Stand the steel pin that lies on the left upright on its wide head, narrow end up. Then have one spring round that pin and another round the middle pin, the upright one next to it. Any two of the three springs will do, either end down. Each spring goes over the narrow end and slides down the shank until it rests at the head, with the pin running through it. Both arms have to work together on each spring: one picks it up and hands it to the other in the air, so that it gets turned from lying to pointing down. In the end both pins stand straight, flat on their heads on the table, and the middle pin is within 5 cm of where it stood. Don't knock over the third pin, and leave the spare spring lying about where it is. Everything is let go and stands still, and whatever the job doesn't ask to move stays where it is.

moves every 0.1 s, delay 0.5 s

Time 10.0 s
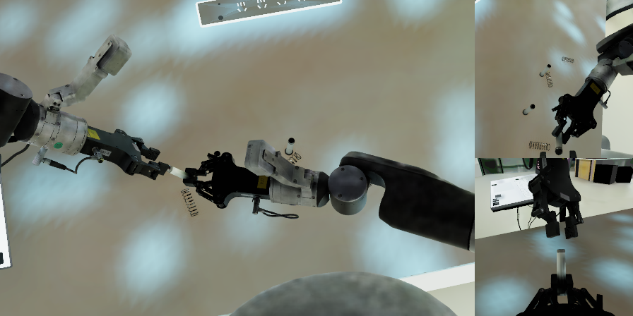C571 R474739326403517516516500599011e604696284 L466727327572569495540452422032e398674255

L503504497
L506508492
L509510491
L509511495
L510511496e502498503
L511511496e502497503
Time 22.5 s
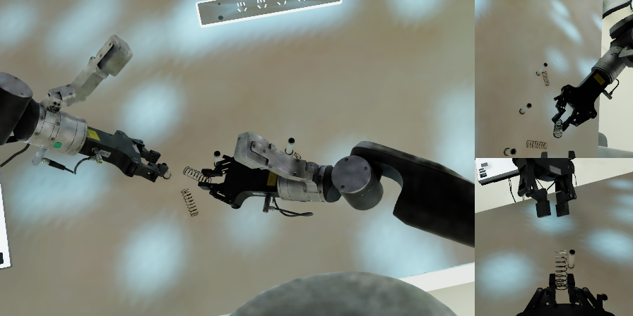C571 R480742326411542518520502598016e609694282 L465727326572570495541452422029e400649260

R493496501
R496497502
R499498502
R500499502
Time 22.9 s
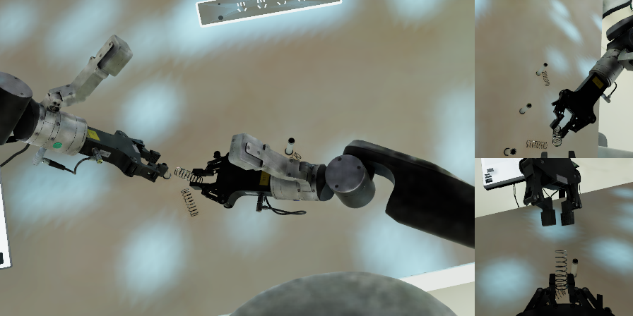C571 R477742326409539516518501598016e606695283 L465727326572570495541452422029e400649260

R500498501
hold
hold
hold
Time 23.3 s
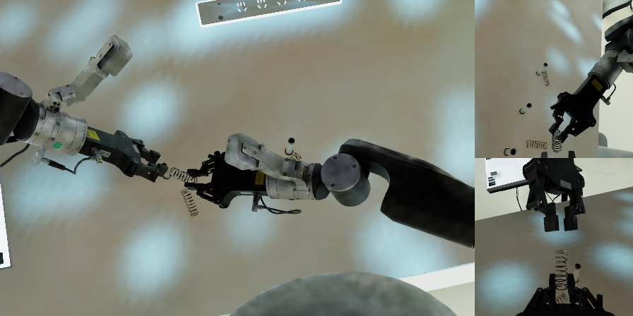C571 R475741326408538515516501599016e605696283 L465727326572570495541452422029e400649260

hold
L505505499
L509511498
L512513496
L513512497
L513512497
L513512496
L508507497500501500480
L504502499500501500480
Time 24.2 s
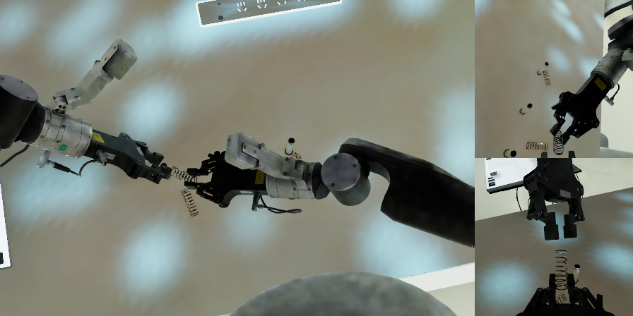C571 R475741326408537515516500599016e605696283 L467730326571570495541452422029e401650261

L502500500501500500488
L501500501501500500495
L501499501500500500495
L501499501500500500495
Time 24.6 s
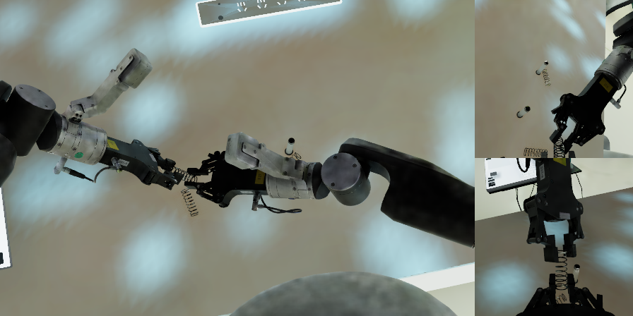C571 R475741326408537515516500599016e605696283 L471735325571570495541452422022e402652262

R499501500501500500516
R499501500500500500516
R500500499500500500512
hold
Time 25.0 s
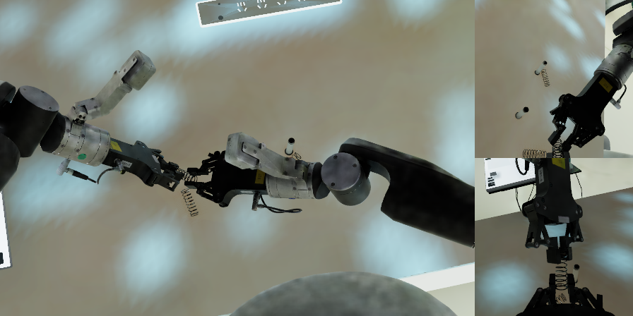C571 R475740326408537515516500599016e605696283 L471735325571570495541453422015e402652262

hold
hold
hold
R514496497500501500500
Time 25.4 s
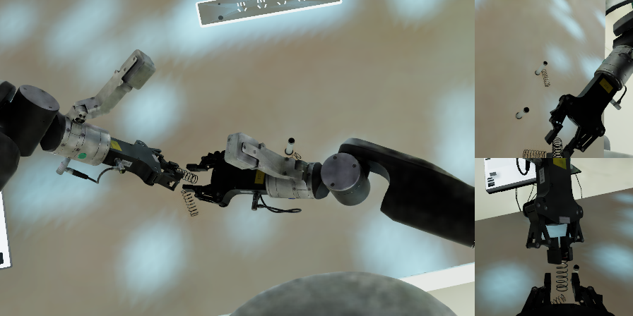C571 R475740326408537515516500599030e606696283 L471735325571570495541453422015e402652263

R528491494500502500500
R522495497
R508499499 L497500503502500507490
R500499499 L494499507503500514490
R500507499499508499500 L494495508504501516504
R500514498499516498500 L494496508504501516500
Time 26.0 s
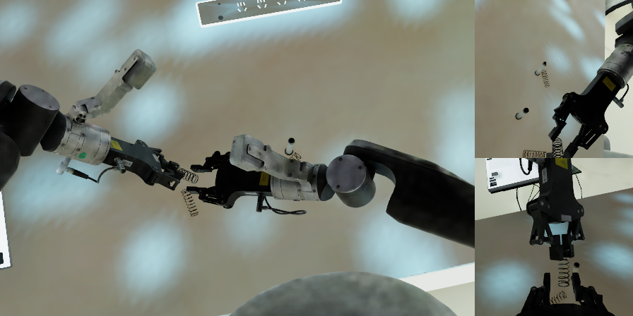C571 R480739325409537516517500598030e608694282 L471734325571570495541453422015e402652263

R496520492498517499500 L494496508503501516490
R492522490497517499500 L494496508503501517490
R490524490497517498500 L495496508504500517504e511490507
R489522491498517499500 L495496508504500516500e512491507
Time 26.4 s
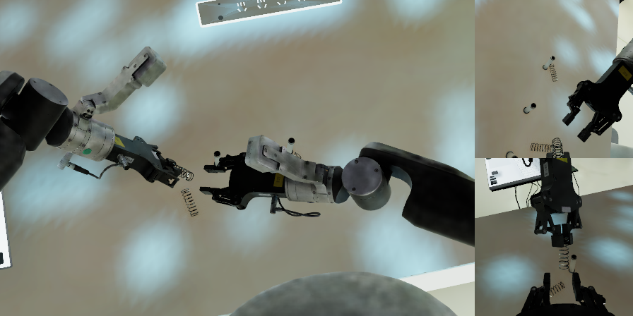C571 R482739326410538522524499597030e611694279 L469734327559581497548462421015e404648264

R492513492499509500500e487521490 L499497505502501508490
R495505492e495509493 L498497505502501509490
L492498507503500515504
L495502508504501515500
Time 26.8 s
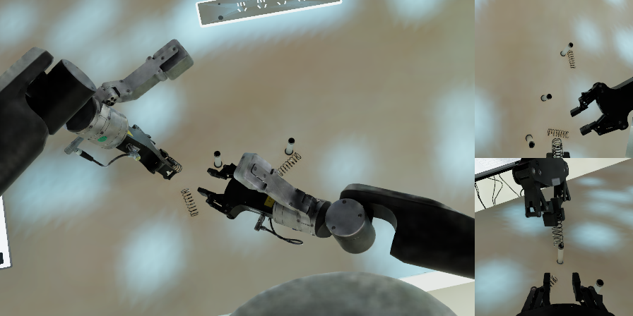C571 R481748326421541546550499587030e609700276 L466733331536593500556478420015e408642267

L497508506503501512490
L498509502501500508490e517491508
L499509500500500503504e513491505
L497506503
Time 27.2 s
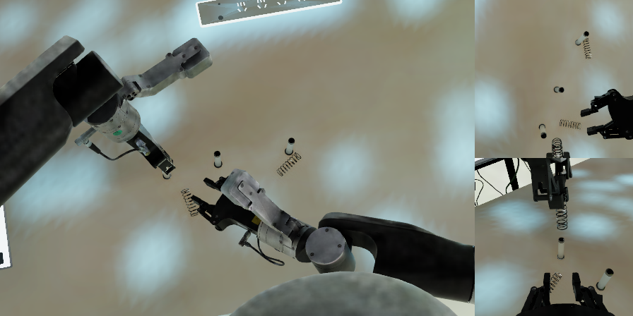C571 R480751324425542552557499583030e605706273 L464732333519598503558491419015e413639270

L498507501500500500490
L500508500
L499508500500500500504
L499507500
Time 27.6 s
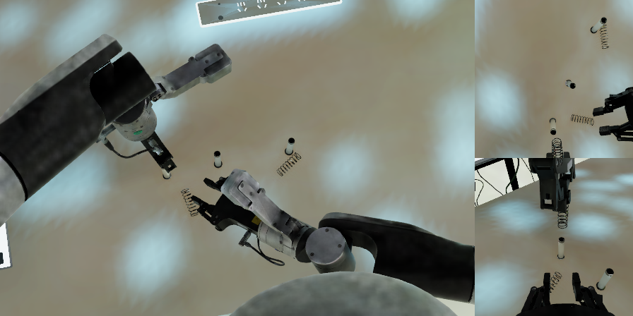C571 R480751324425542551556499583030e605706273 L463735335508600505558500419015e418637273

L499505499499500500490e504498502
L499503499e504497501
hold
hold
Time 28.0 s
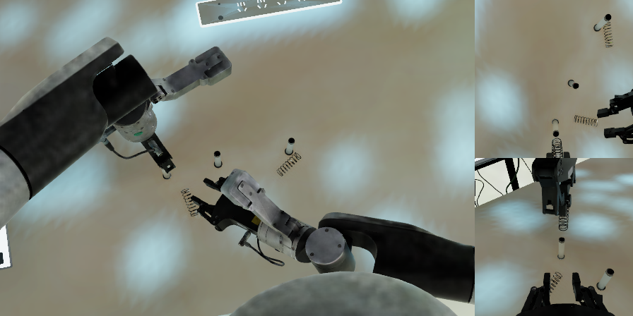C571 R480751324425542551556499583030e605706273 L463738335508600506558500419015e420636274

hold
L500503501
L499506501
L499506499
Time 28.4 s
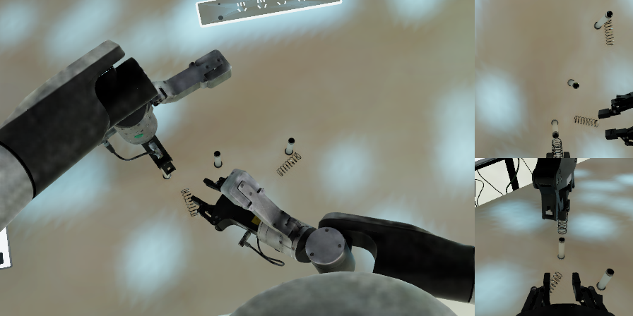C571 R480751324425542551556499583030e605706273 L463739335508600505558500419015e420637274

L499506499
L500507499
L500506499
L500506500
L499507500
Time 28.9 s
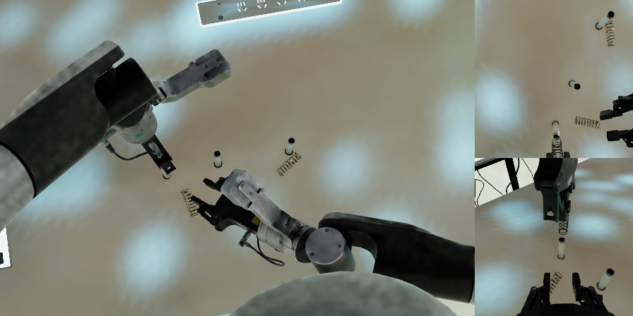C571 R480751324425542551556500583030e605706273 L463740335508600505558500419015e420637274

L499508499
L499507499
L500507500
L500508500
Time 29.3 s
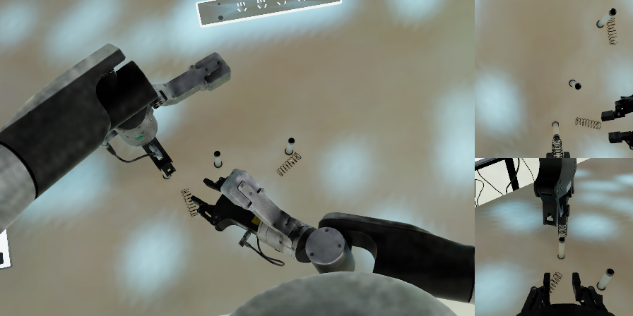C571 R480751324425542551556500583030e605706273 L463742335508600505558500419015e420638275

L500509499
L499509499
L499508499
L499509499
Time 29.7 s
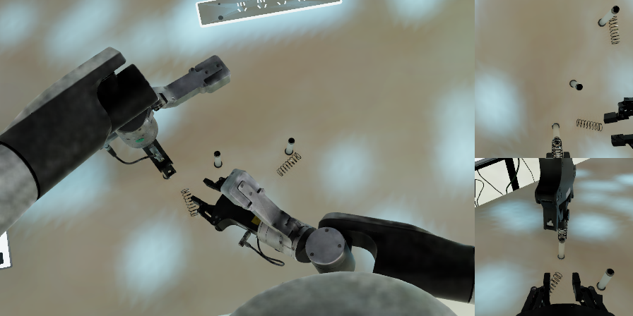C571 R480751324425542551556500583030e605706273 L463744335508600505558499419015e421640275

L499509499
L500500500
L500500500
hold
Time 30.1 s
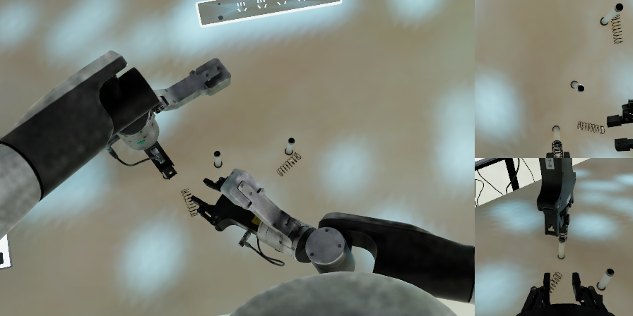C571 R480751324425542551556500583030e605706273 L463747335508600505558499419015e421641276

L500503499
L499503499
L499496498
L499489498
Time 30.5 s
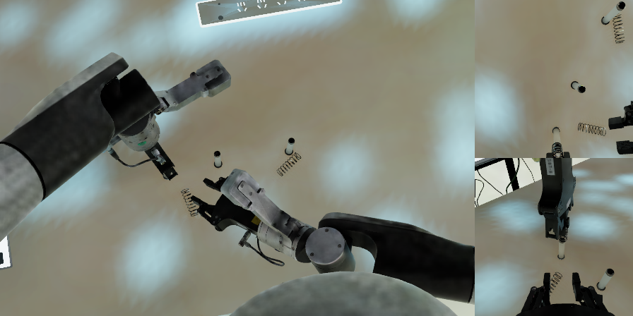C571 R480751324425542551556500583030e605706273 L463747335508600505558500419015e421642276

L499485499
L499485499
L500484499
L500484499
L500490500
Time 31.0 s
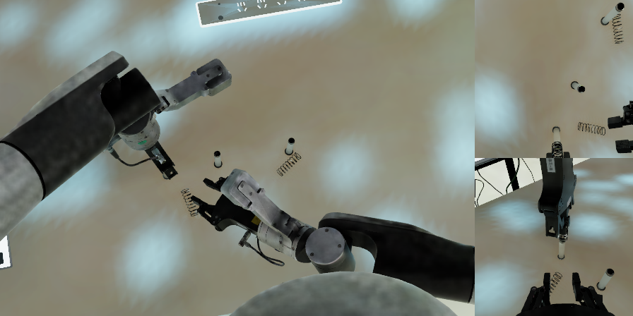C571 R480751324425542551556500583030e605706273 L463746335508600505558500419015e421640275

L500496500
hold
hold
L500503499
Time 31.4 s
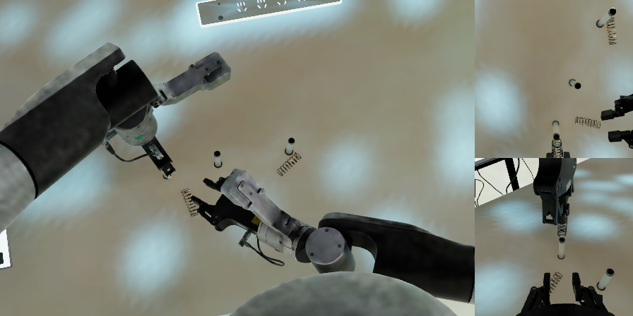C571 R480751324425542551556500583030e605706273 L463740335508600505558500418015e420637274

L500506499
L500507499
L501507499
L500507500
L501506499
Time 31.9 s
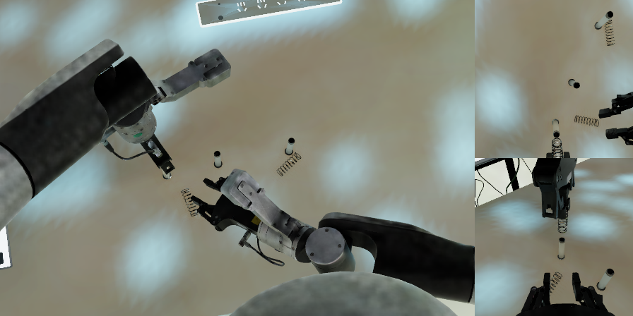C571 R480751324425542551556500583030e605706273 L462739335508600505558500419015e420636274

L500507500
L501508499
L500508499
L500507499
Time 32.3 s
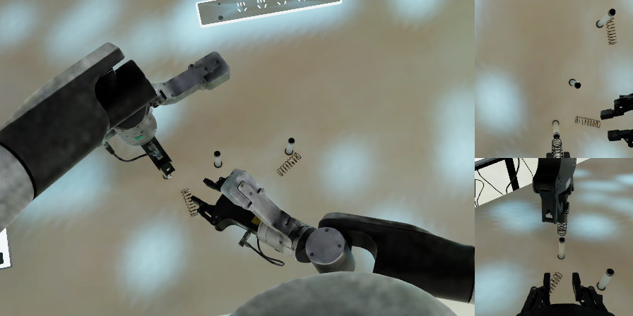C571 R480751324425542551556500583030e605706273 L463741335508600505558500419015e420638274

L500507500
L500508500
L500509499
L500509499
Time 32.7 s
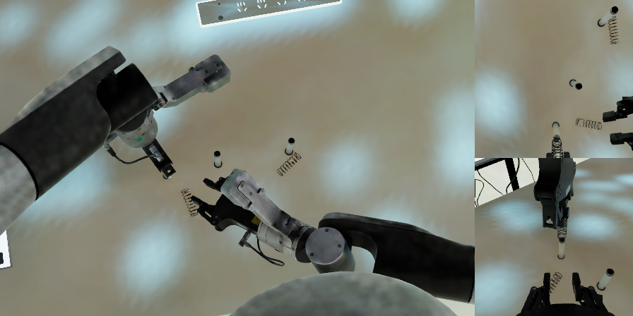C571 R480751324425542551556500583030e605706273 L463743335508600505558500419015e420639275

L500508499
L500508499
L500508500
L500508500
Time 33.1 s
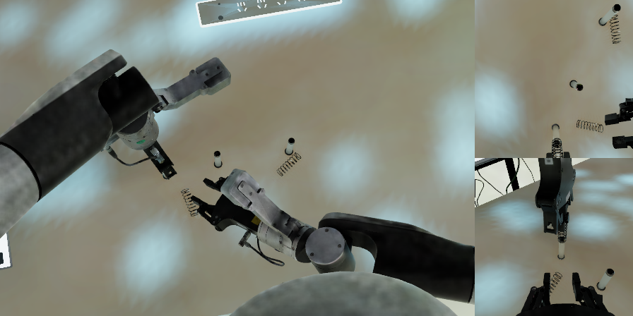C571 R480751324425542551556500583030e605706273 L463746335508600505558500419015e421641275

L499508499
L499509499
L500508499
L500508499
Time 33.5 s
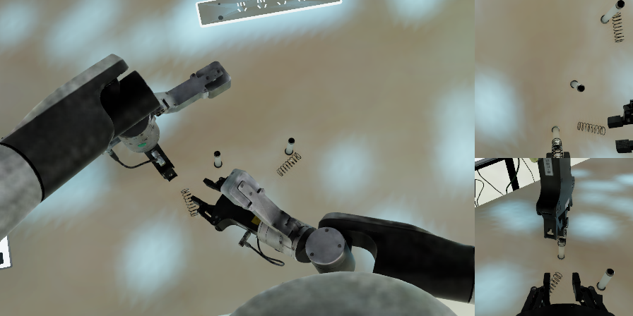C571 R480751324425542551556500583030e605706273 L463748335508600505558500419015e421642276

L500509500
L499509500e497509500
L499508499e497509500
L500508499
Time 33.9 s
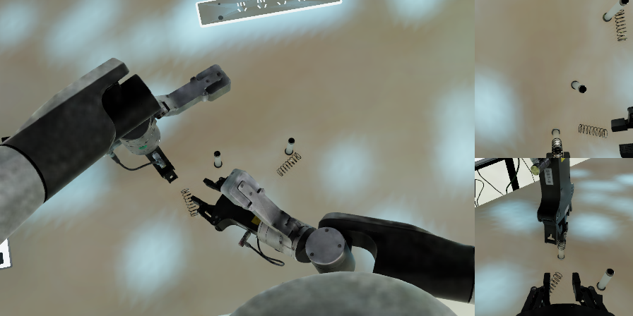C571 R480751324425542551556500583030e605706273 L463751335508600505558499419015e421644276

L500507500
L500508500
L500508500
L500508500
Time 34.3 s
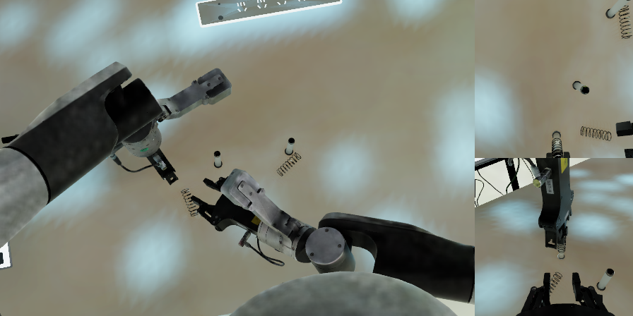C571 R480751324425542551556500583030e605706273 L463754335508600505558500418015e421646277

L500505499
L500503499
hold
hold
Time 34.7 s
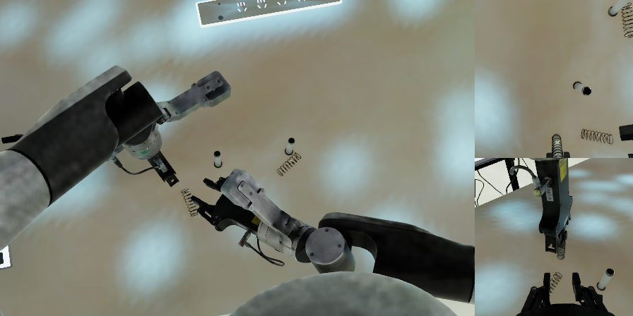C571 R480751324425542551556500583030e605706273 L463757335508600505558499419015e421648277

L500501499500500500504
L500501499500500500490
L500501499500500500495
L500501500500500500495
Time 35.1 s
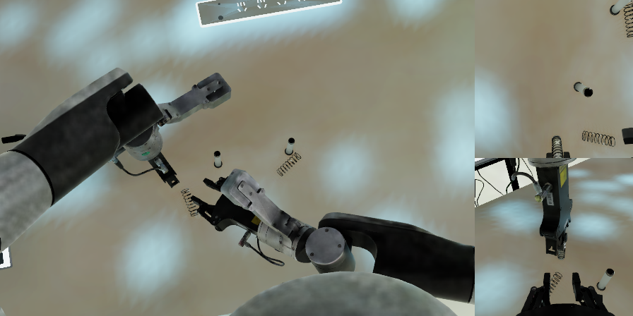C571 R480751324425542551556500583030e605706273 L463758335508600505558499419015e421649277

L500501500500500499494
hold
hold
hold
hold
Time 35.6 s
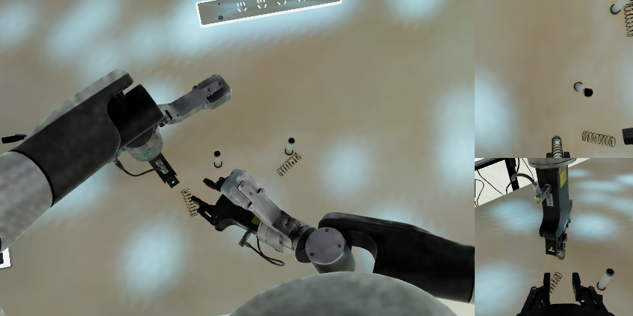C571 R480751324425542551556500583030e605706273 L463758335508600505558500419015e421649277

R499503498494503495500 L500500500500500500515
R497505495489506490500 L500500500500500500515
R493498495489507490500 L499485500500500500511
R493498495489507490500 L499470500
R494497497494504494500 L499474503
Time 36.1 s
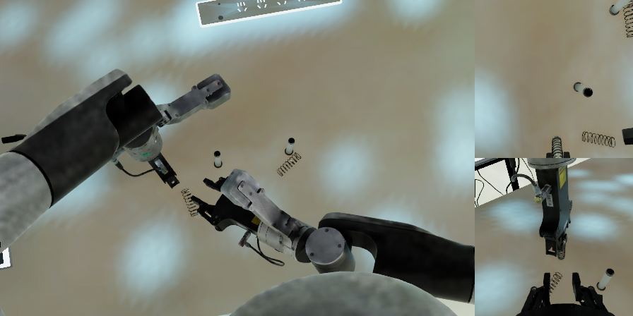C571 R480751324425542551556500583030e604707273 L463758335509599505558499419015e421649277

R494497497493504494500 L494476501506497494500
R498503496489506490500 L487473497510494490500
R494500496489507490500 L480474498512492488500
R494501496488508489500 L482480496512492487500
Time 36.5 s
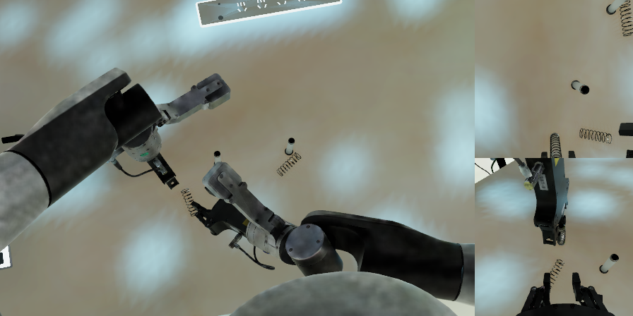C571 R480755321440563549565503576030e598710275 L462753334508600504558499419029e418647275

R493501495488507489500 L481484495512491486500
R493502495488507490500 L481484496512492486500
R493502496488508490500 L479485496512492487500
R494501496488508489500e485413584 L479485496512491488500
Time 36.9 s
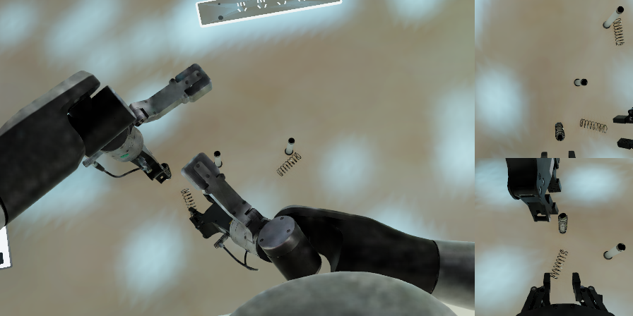C571 R479756319454577544572503570030e587714276 L458744334518597518563502423029e407643265

R508495517499505489500e491429560 L487492496507495493500
R506491522505501495500 L489494496506496494500
R502498505 L489491497508495492500
R501500503e500483509 L486493496507494492500
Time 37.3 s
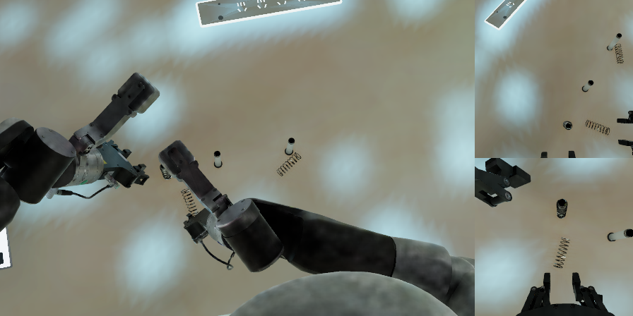C571 R475759310470591528579507561030e573712281 L450737332533586538572503431029e392646248

Re500479511 L492496498503497496500
R502497507 L494497498503498497500
L494495499504498496500
Re500482508 L493496498503497496500
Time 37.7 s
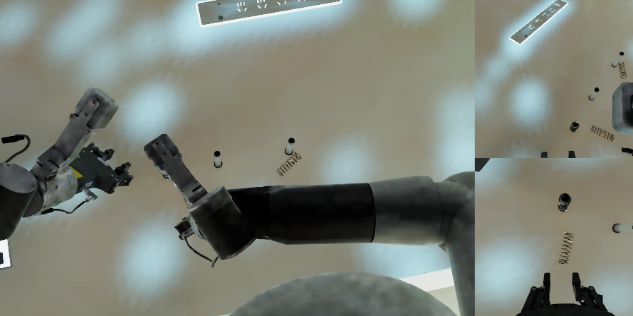C571 R477758314480594528581500558030e569694298 L445733330539577551578503437029e386649235

Re499478510 L494496498503498496500
R501498504 L494496498504498496500
L494497498504497496500
L495498499502498497500
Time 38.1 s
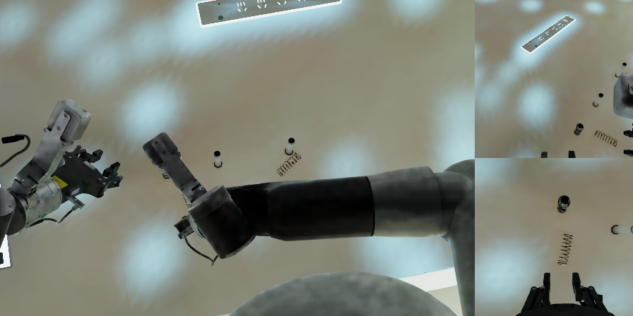C571 R477757315480594528581500558030e569689300 L442731329541571557580502440029e384651227

Re499485506 L497499499
Re499487505
R501498502
hold
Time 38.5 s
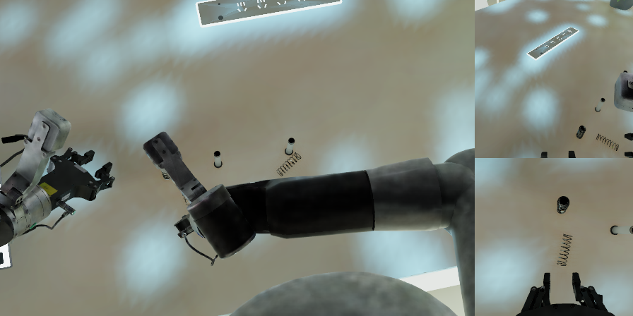C571 R477758315481594528581499558030e569686302 L440730329543565563582500443029e383652223

hold
hold
hold
hold
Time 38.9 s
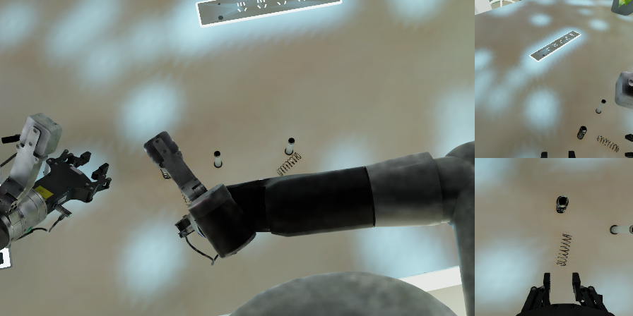C571 R477758315481594528582500558030e568683303 L439730328543564563583500444029e383653221

hold
hold
R499510505500499500500
R497519510500498500500
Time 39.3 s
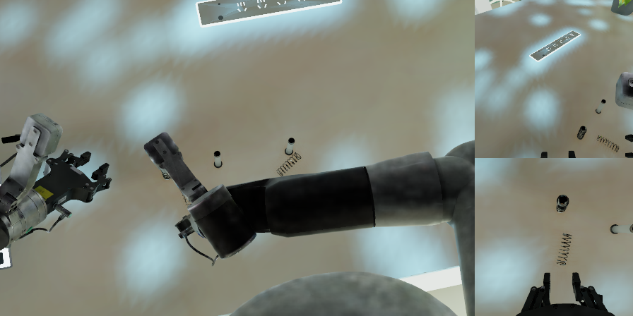C571 R477758315481594528581500558030e568683303 L439730328543564563583500444029e383653221

R498523511
R498523509500498500500
R499519506
R500515503
R499508501500500499478
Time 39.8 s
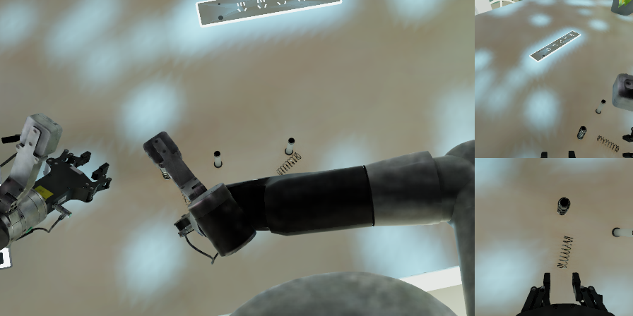C571 R476761317479594528581500559030e568683303 L439729328543564563583500444029e383653221

R500504499500500499478
R500502499500500500487
R501502500499500500494
R501502500499500500494
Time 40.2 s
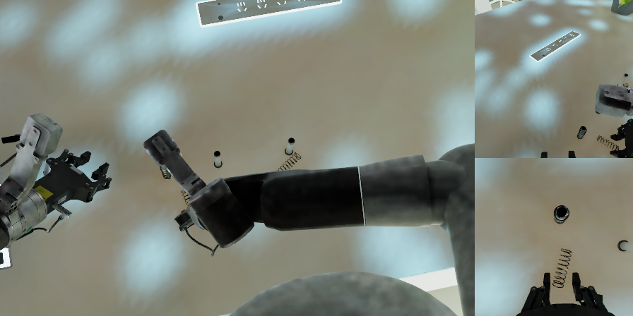C571 R475768320479594528580500561030e566685302 L439729328543564563583500444029e383653221

R501502500500500499494
R501486501501499501490 L511500500496506499500
R502471501502497503490 L523499499492512497500
R500476503502498503490 L515497502496507498500
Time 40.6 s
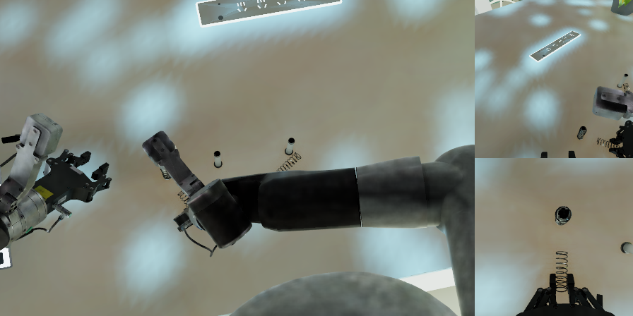C571 R475769320479594527579500561015e566686302 L439729328543564563583500444029e383653221

R502485505504495506490 L514498502496507499500
R503486504506490510490e529490500 L522499499492512497500
R508486506508489511490e535490498 L527498501491514497500
R507486506508489511490 L525498502491513497500
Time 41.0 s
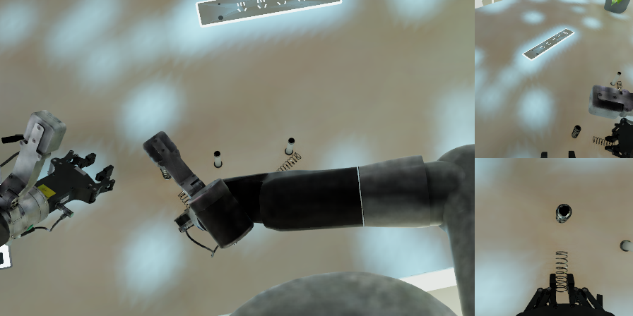C571 R475764320477593528578501562015e568685302 L444729328551567555577494437029e384652225

R507488504507489510490 L526498501491514497500e513502532
R508488506507489511490 L526500500491514497500e515505533
R508488505507489511490 L527501500491513496500
R509488506508490510490 L526501500491513497500
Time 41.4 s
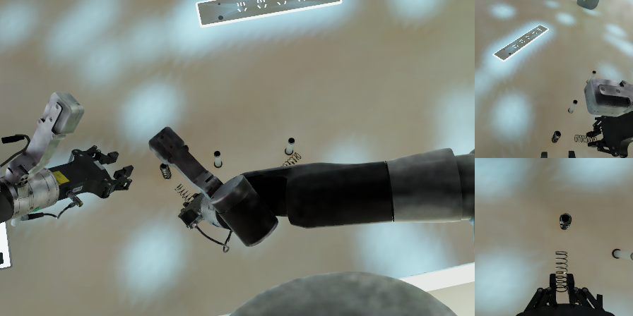C571 R475757322461587531569505572015e578681302 L452729327561569540566484427029e386650235

R507488505508489511490 L526500500491514497500
R507489505506490510490 L525501500492513497500
R506494504503495506490 L516502501495508499500
R505492505505494507490e513502491 L506502501
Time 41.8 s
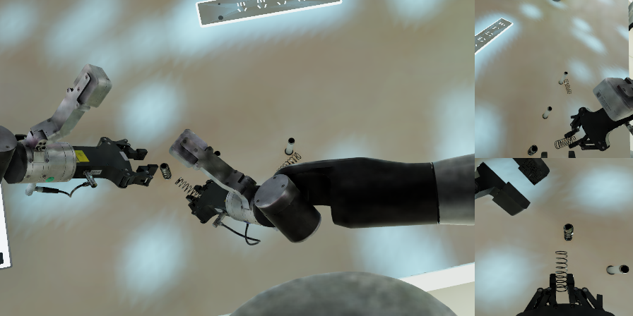C571 R477753324441575531555508583015e591678300 L463727327571569517548470418029e393650249

R505489504507490510490 L501502501
R509492506506491509490 L500502500
R507494506505493508490 L500502499
R505495504504494507490 L500502499
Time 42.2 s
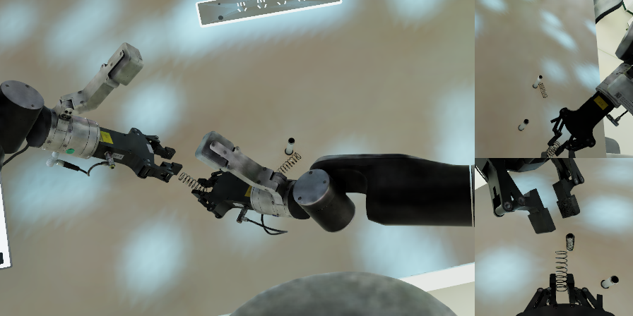C571 R479748325428563528542508590015e601677296 L472727327575566497532459415029e400651260

R504499502502497503490 L500502499
R504498502502497502490
R502495502504495505490
R504495504504495506490
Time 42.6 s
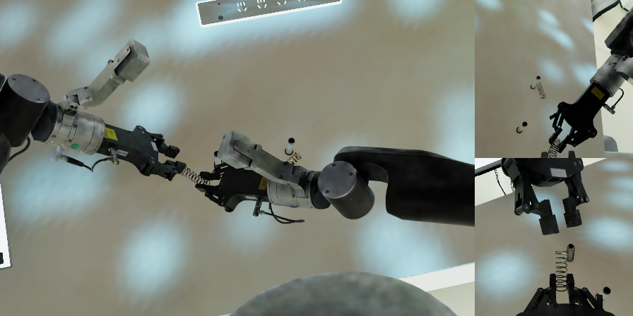C571 R480743326415549522527504596015e605677293 L472727328575566497532459415029e401651262

R504497502503495505490
R503499502502497502490
R502501502
hold
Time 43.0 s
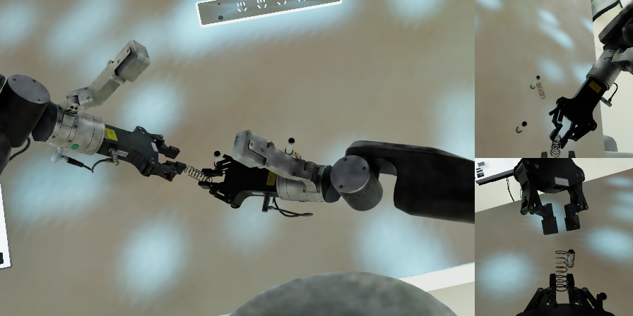C571 R481741327411542518521502598015e607677292 L472727328575566496532459415029e401651262

hold
hold
L505505499
L509510498
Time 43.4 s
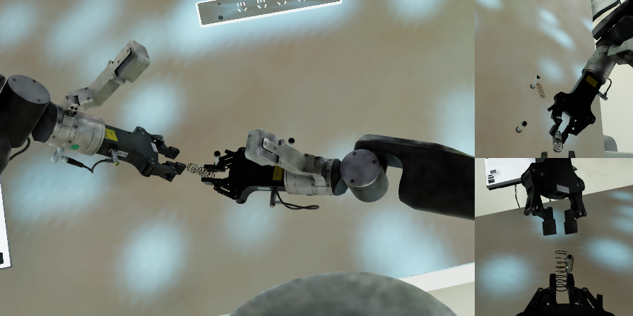C571 R482740328408537515516500599015e608677292 L472727328575566496532459415029e401651262

L512511497
L512511497
L512511497
L512510497
L508505498500500499480
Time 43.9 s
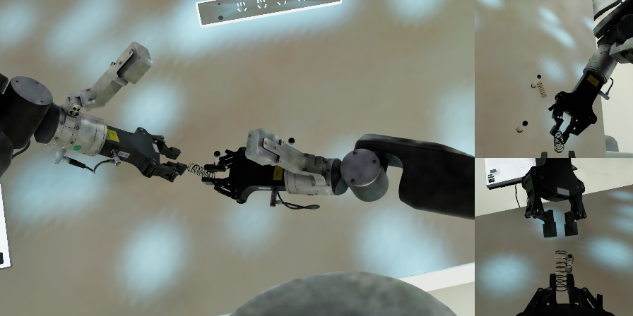C571 R482740328408537515516500599015e608677292 L473730327574567497533459415029e402652262

L504500499500500499480
L501498501500499499488
L501498501500499499494
L501498501500500499494
